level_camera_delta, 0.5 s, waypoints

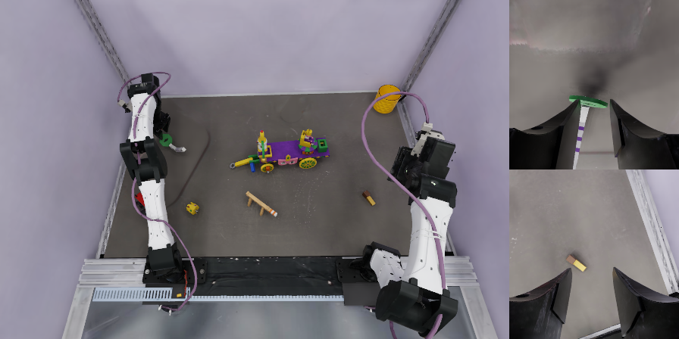R 407 757 401, 25 69 68, 94 -1 -34, 48. L -406 893 677, -34 93 14, 39 0 92, 32. Camera 954, -4 87 49, 100 4 0

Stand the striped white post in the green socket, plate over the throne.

R500500500500500500501 L500503499499500500501
